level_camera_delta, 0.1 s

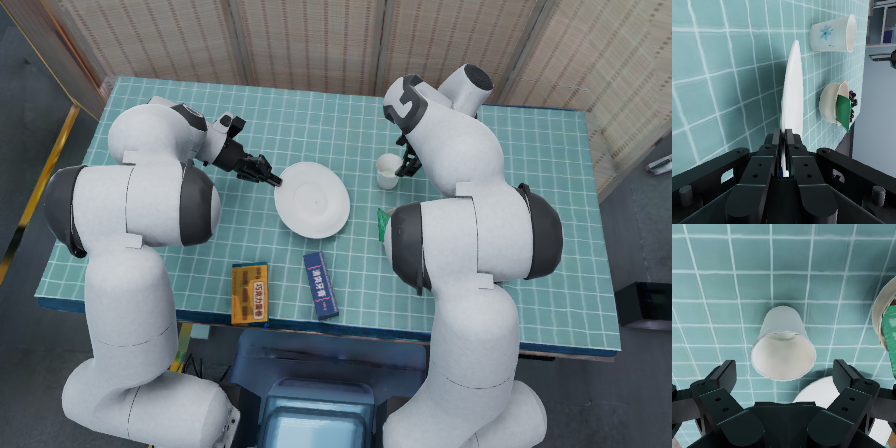R 170 1039 642, -34 94 2, -8 -1 -100, 85. L -144 1053 583, 79 58 -21, 56 -82 -14, 4. Camera 1160, 1 91 40, 100 -1 0

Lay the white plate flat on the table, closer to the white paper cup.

R500500500500500500501 L500506500501500500496
